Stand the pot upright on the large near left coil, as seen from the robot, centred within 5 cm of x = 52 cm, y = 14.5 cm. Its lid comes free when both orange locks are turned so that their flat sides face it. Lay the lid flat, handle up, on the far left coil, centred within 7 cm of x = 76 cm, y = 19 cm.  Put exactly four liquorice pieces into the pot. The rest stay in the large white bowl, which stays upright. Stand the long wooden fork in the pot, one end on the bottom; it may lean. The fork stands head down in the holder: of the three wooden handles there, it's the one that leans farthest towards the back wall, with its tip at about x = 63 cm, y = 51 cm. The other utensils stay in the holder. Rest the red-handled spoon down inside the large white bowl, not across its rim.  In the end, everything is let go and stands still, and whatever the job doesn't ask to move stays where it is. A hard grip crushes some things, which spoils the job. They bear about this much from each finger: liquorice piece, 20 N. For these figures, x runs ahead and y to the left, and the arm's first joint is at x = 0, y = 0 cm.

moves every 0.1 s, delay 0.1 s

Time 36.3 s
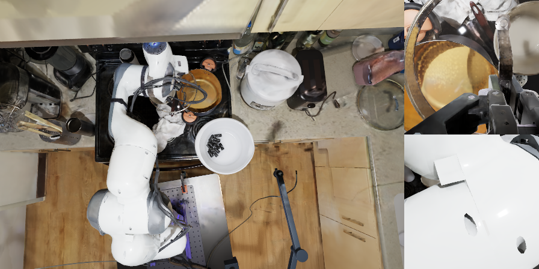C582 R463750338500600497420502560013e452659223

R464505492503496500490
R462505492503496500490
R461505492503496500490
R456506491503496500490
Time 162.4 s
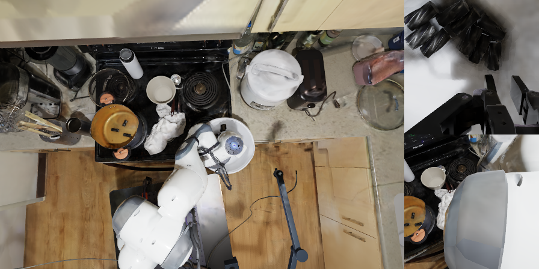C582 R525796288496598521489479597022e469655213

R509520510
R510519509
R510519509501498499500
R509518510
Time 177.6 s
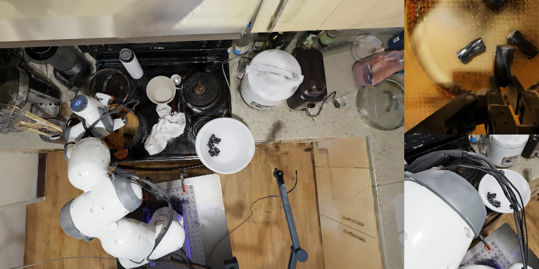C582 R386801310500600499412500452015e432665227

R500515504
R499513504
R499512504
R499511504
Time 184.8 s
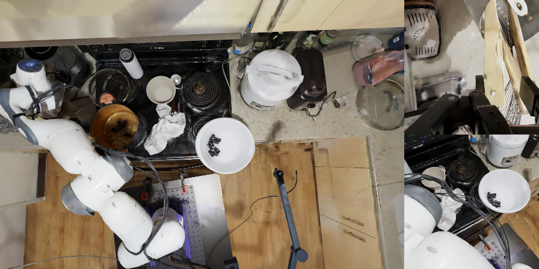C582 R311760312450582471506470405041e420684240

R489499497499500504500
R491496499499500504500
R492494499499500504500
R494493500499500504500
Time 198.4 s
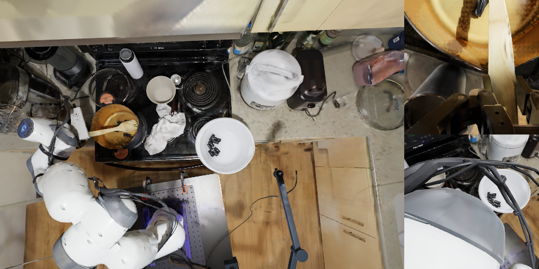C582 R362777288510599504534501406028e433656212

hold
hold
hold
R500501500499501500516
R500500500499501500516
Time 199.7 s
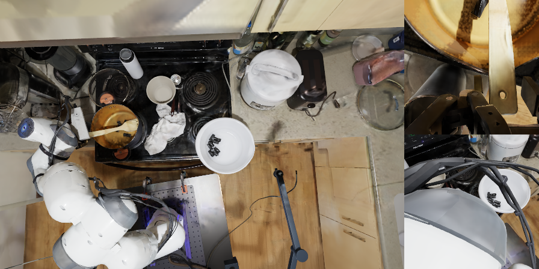C582 R362777288510599504533501406044e433656212

hold
R498482500
R496464500
R507454504501506501500
R520451507502513502500
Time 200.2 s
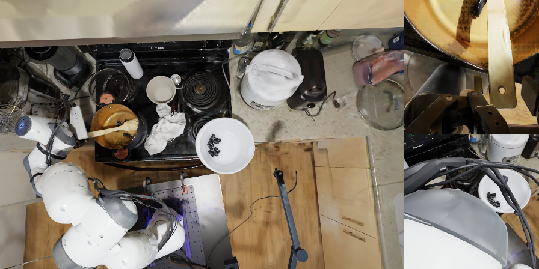C582 R362771289510600502530499405044e434655210

R535465510503519502500
R546480513504524502500
R537493508503518502500
R538501507503518502500
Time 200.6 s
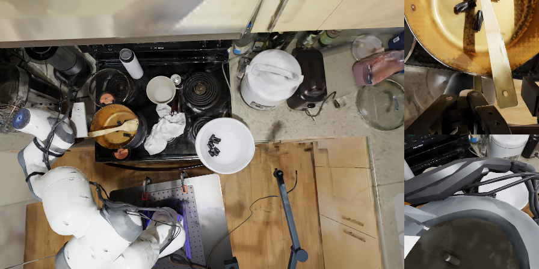C582 R371763293508600502510502401044e438652206

R539503508504521503500
R529502506504516503500
R534501508505518503500
R537501510506520504500
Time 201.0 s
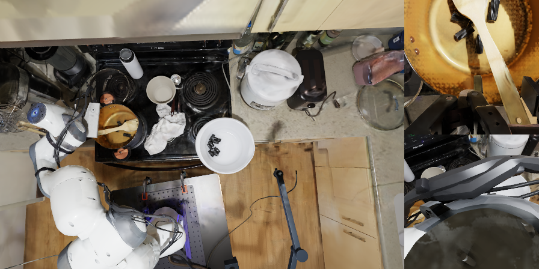C582 R381764296507600501492502400044e440651205

R529500507505516503500
R534501508505518503500
R537501510506521504500
R529500507506516503500
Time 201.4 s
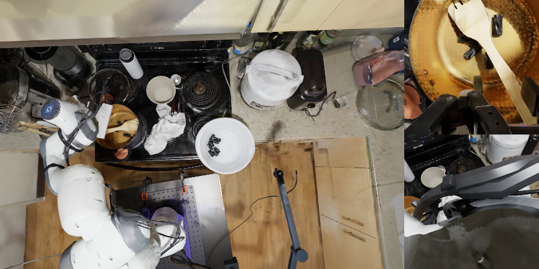C582 R390764300506600502472504404044e442650203

R533501509506518503500
R536501510506520504500
R528500507505516503500
R533501508505518503493
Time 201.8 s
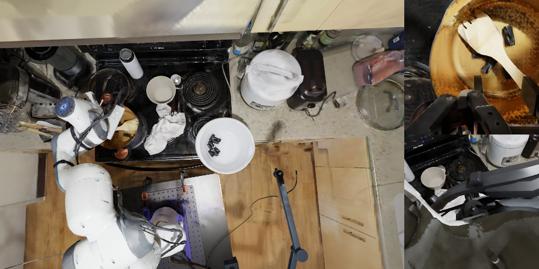C582 R400765304504600504454506411044e444650203

R536501510505521504493
R528500507505516503495
R533501508505517503500
R536501510506520503500
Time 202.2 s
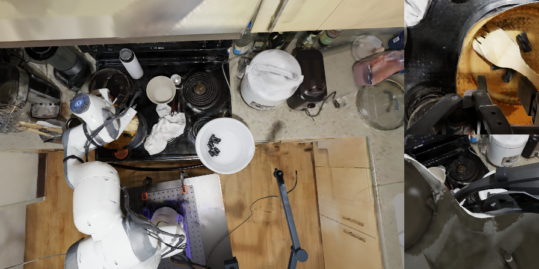C582 R409766307503600505439506421036e446650203

R528500507505516503500
R532501508505518503493
R535501510506521503493
R527500507505516502495
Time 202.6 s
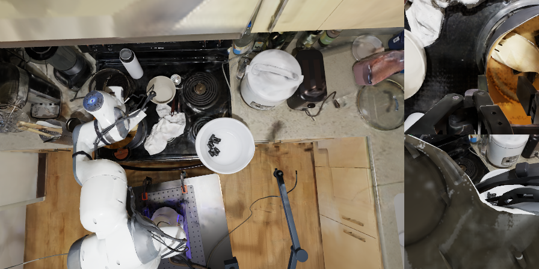C582 R419767311502600507424506435029e448650203

R531501508505517502500
R535501510505520503500
R527501508505516503500
R532502509505518503500
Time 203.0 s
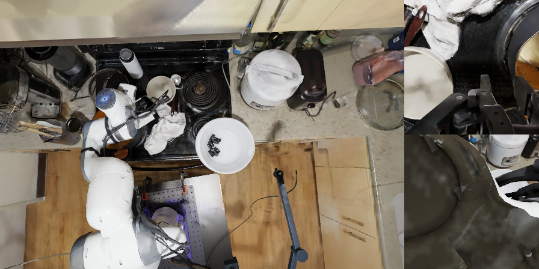C582 R428767314502600509413506451030e449650203

R534504511505521503500
R526504509505516502500
R530505511505517502500
R533507514505520503500
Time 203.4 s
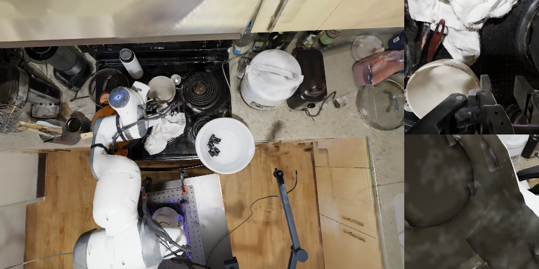C582 R438767317501599511405505468030e451650204

R526507511504516502500
R530511514504517502500
R532513517505519502500
R526512516504516502500
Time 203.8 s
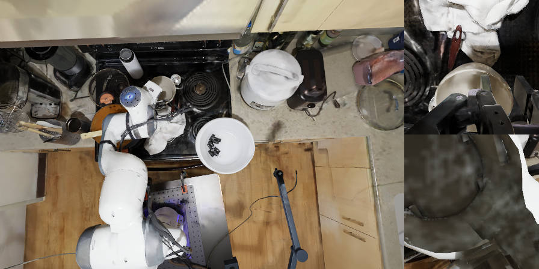C582 R447769320502599513401503487030e453650206

R527518518504516502500
R527524520504516502500
R527527521504516502500
R521536520503512501500
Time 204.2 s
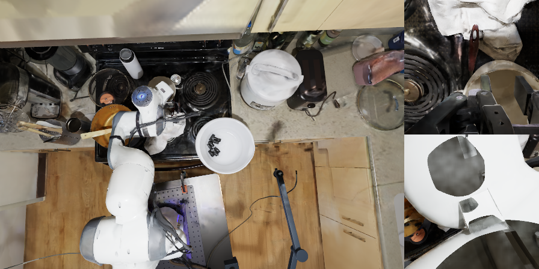C582 R455774323502599515400501505030e454652211

R514541519503508501500
R508543518503504501500
R505539516503503500500
R504533515
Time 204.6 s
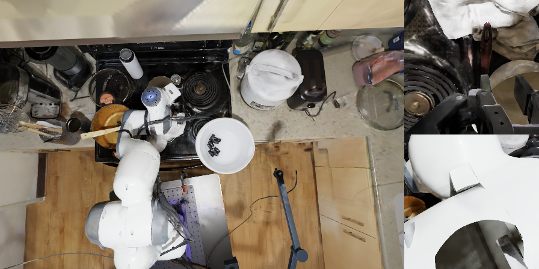C582 R459786326502599515401500512030e455656219

R503526513
R503520512
R502516510
R502513509
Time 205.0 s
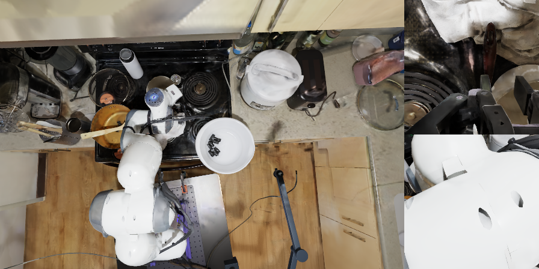C582 R459793328502599515401500513030e455659224

R502512508
R502511508
R502511508
R502511508
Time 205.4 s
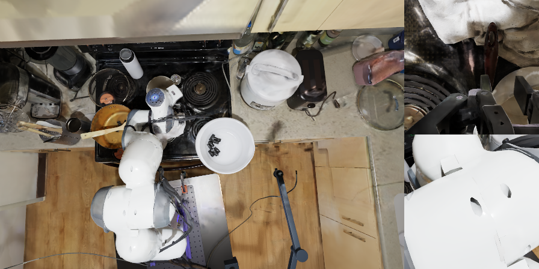C582 R459796329502599515401500513030e455661227

R502508507
R502506506
R502503506
R501502505
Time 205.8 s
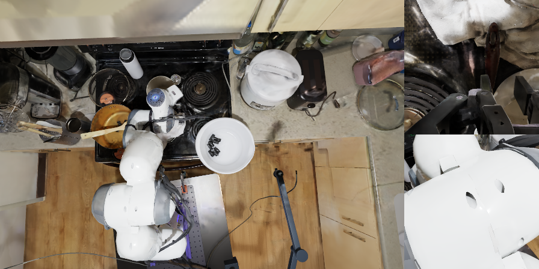C582 R459797329502599515401500513030e455662228

R501501505
R501501505
R501502503
R501502502
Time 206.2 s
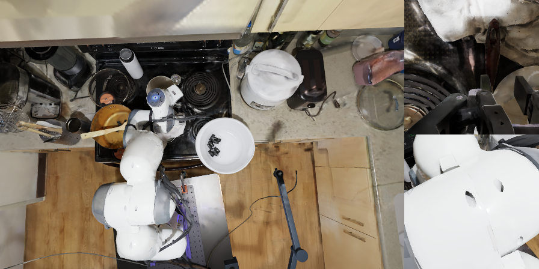C582 R460797330502599517401500513030e455662228

hold
hold
hold
hold
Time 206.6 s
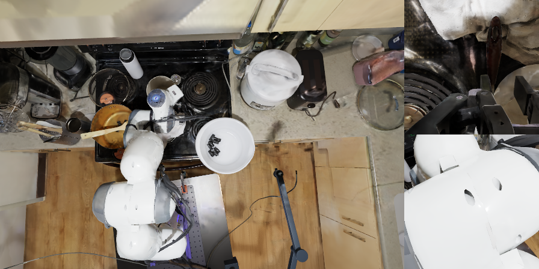C582 R460798331502598517401500513030e455662229

R502502497503497505500
R504504494506496510500
R507507491509494515500
R510510487510493517500
R507515491508495512500
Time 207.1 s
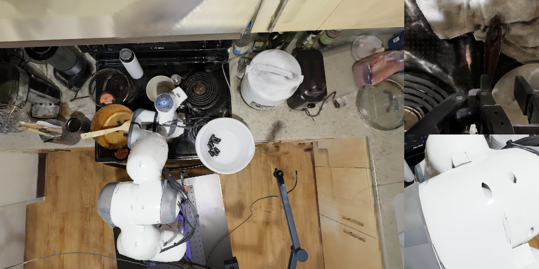C582 R461800330489596525401487509030e460663229

R503518496506496507500
R496516501503497504500
R490515503502498503500
R490511505502499502500
